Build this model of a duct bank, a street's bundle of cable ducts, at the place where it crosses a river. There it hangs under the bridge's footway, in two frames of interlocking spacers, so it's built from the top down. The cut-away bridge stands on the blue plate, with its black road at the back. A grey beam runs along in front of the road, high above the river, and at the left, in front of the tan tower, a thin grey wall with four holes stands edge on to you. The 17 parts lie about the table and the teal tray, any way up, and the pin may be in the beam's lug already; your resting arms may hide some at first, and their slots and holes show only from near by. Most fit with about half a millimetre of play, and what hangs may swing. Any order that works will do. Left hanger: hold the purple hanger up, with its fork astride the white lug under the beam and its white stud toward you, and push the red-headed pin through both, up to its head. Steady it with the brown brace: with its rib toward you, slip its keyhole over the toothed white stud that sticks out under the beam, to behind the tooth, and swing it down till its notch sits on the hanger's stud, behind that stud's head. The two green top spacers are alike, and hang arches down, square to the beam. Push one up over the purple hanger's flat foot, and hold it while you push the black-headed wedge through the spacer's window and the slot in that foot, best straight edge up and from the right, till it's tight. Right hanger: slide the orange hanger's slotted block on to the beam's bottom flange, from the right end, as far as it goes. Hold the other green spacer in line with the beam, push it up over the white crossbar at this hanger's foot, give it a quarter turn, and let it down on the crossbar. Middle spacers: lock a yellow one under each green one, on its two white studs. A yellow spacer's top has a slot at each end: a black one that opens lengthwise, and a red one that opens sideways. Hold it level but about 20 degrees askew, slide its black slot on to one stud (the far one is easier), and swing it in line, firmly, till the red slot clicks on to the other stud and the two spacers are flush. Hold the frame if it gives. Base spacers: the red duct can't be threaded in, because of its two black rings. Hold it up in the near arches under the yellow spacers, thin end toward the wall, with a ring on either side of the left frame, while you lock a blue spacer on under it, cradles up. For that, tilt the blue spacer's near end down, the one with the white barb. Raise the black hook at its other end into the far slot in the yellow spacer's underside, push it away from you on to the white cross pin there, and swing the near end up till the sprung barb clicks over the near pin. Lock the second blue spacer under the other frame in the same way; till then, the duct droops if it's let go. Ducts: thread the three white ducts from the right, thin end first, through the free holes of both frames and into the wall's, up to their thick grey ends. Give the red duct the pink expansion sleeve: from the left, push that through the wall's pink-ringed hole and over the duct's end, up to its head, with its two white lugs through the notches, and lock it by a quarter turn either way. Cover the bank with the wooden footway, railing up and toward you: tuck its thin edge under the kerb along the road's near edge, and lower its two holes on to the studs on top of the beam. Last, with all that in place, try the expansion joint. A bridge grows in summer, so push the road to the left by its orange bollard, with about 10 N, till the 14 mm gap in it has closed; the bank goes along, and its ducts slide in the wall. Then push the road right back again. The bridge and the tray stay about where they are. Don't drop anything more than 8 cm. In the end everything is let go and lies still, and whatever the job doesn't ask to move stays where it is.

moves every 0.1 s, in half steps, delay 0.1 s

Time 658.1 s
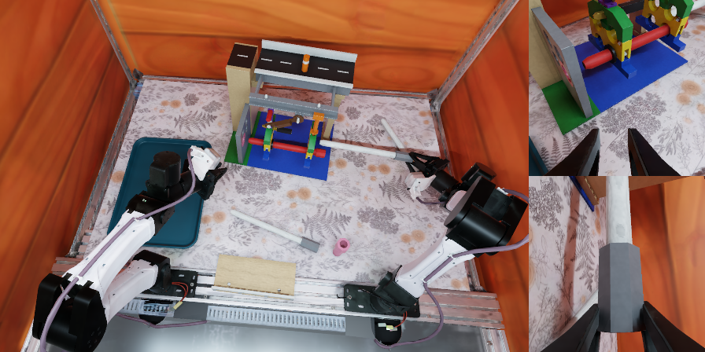C563 R616713375444517581506403525028 L477697355566542563569500428022

R500504498
hold
hold
hold
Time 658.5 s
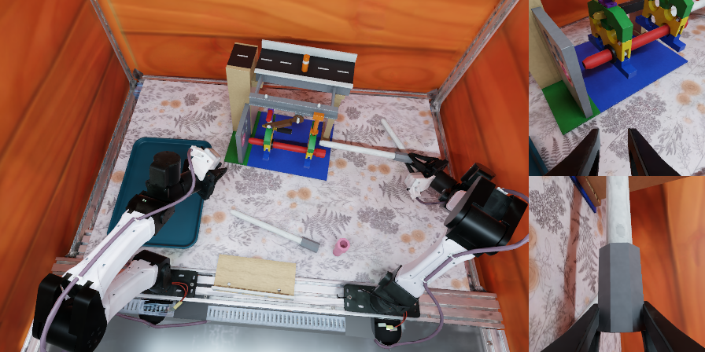C563 R616714375443518581507404527028 L477697355566542563569500428022

hold
R500496502
R496492504498504498490
R495490506498502498490
R491488507
R496486504
R502484504502504496490
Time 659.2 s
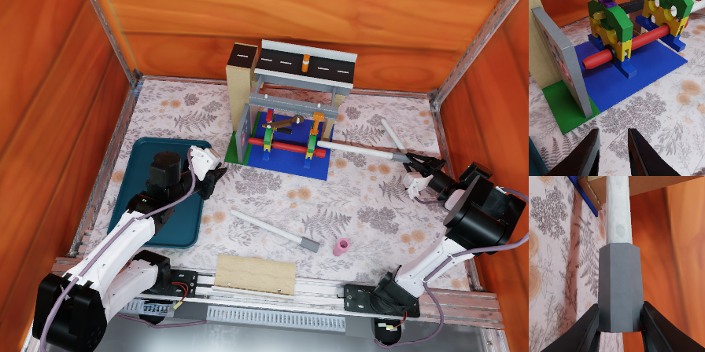C563 R614714375442519579508404528028 L477697355566542563569500428022

R506484504502504496490
R506484504502504496490
R506484504502504496490
R506482504502504494490
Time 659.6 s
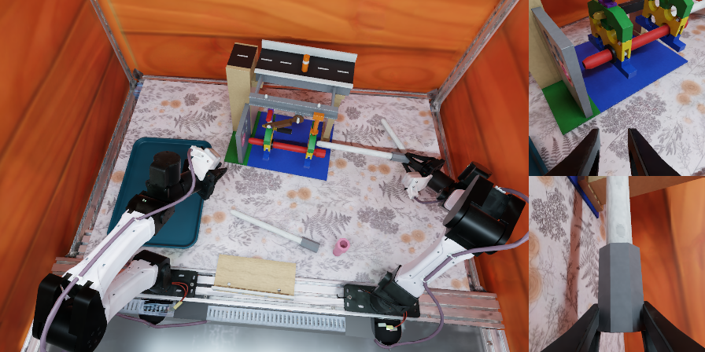C563 R614714375442519579508404528028 L477697355566542563569500428022

R506482504504504494490
R504482504504504496490
R504488504
R502496502
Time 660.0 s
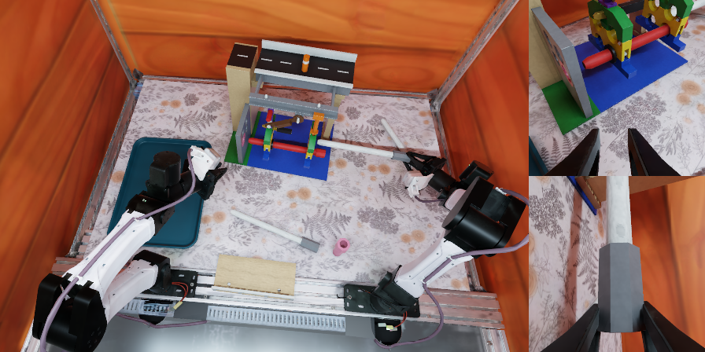C563 R614713375444520580507404528028 L477697355566542563569500428022

hold
hold
hold
hold
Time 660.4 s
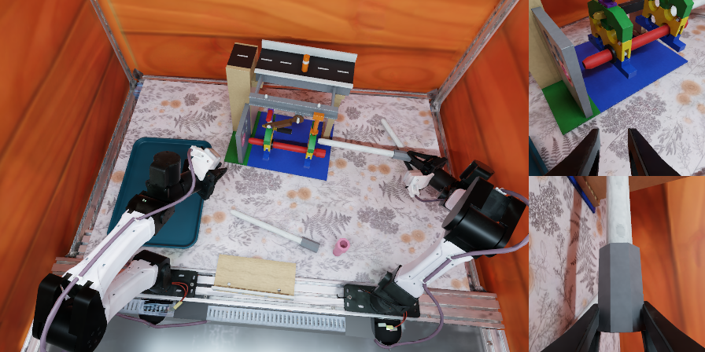C563 R615712376444519581507404528028 L477697355566542563569500428022

hold
hold
R498504498
R498504498
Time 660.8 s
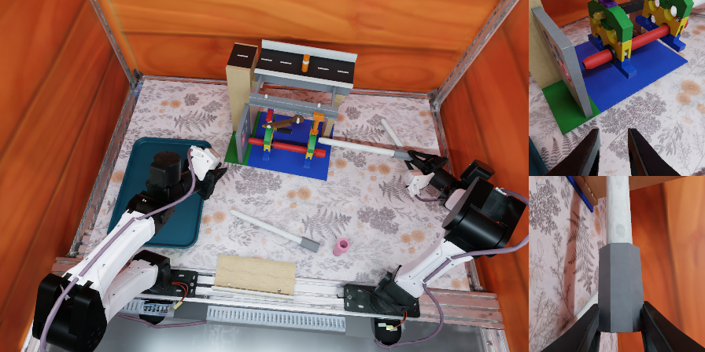C563 R615712376445519581506404527028 L477697355566542563569500428022

R492506497
R486508495
R482510495500498500490
R484508495
R486502499
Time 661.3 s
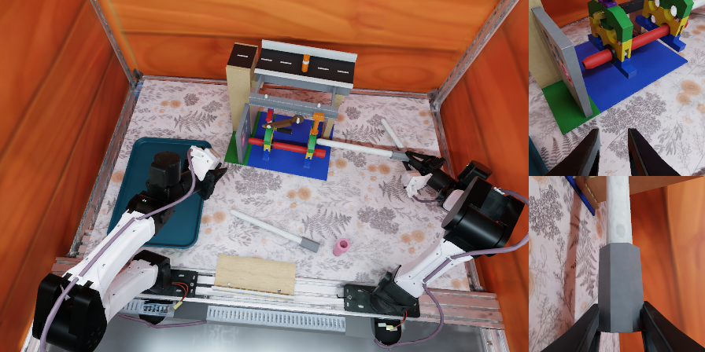C563 R613713376444519581506404527028 L477697355566542563569500428022

R486502501
R482502501
R486500501
R486500501
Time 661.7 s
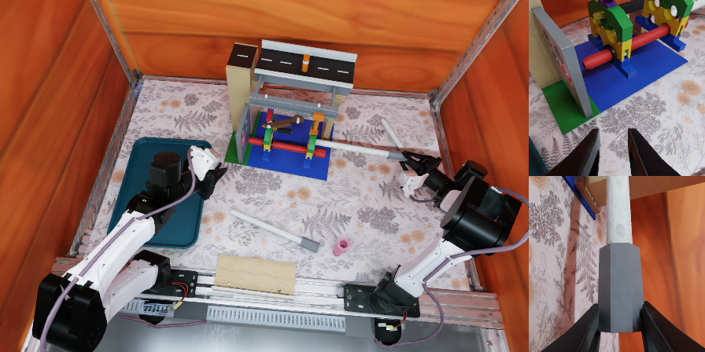C563 R611713376443519580506404527028 L477697355566542563569500428022

R484500501
R482500501
R482500501
R484498501
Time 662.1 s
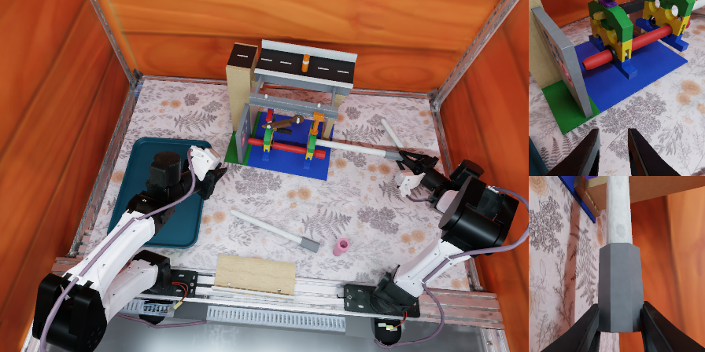C563 R608713376443519580506404527028 L477697355566542563569500428022

R484500501
R480500502
R482500501
R482500499
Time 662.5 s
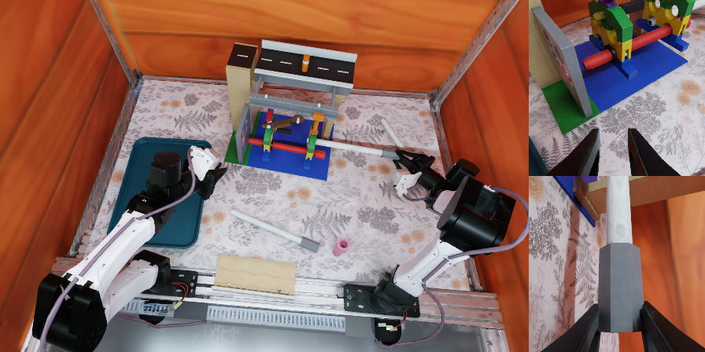C563 R606713377443519580506404527028 L477697355566542563569500428022

R484498501
R482500501
R484500501
R484500501
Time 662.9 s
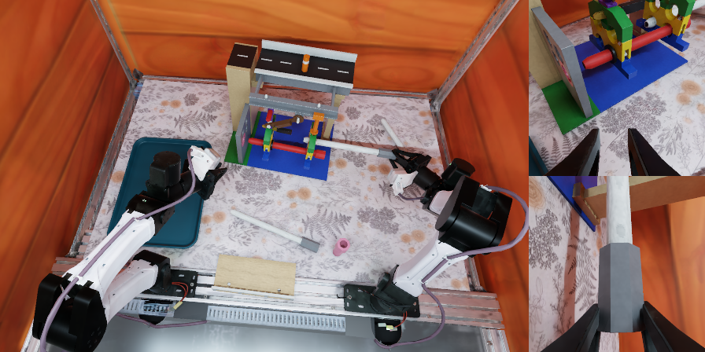C563 R603713377443519580506404527028 L477697355566542563569500428022

R484498501
R482498501
R484498501
R484498501
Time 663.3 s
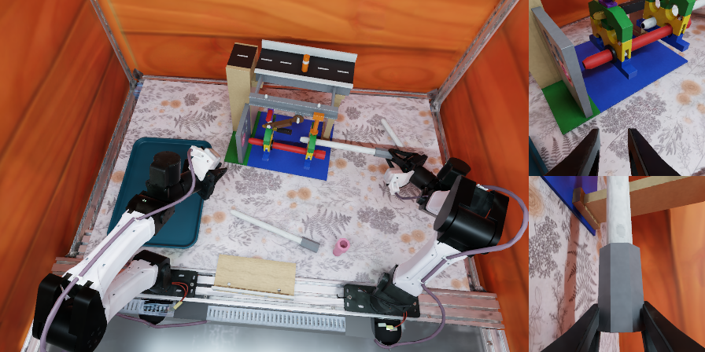C563 R601713378443519580506404527028 L477697355566542563569500428022

R484498501
R482498501
R486498501
R486498501
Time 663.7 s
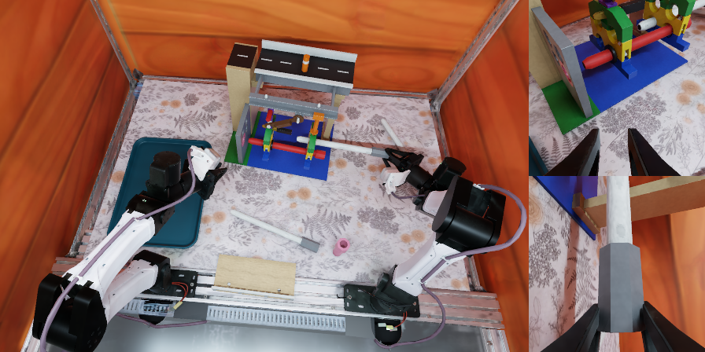C563 R598713378443519580506404527028 L477697355566542563569500428022

R484498501
R482498501
R484498501502502500490
R486498503
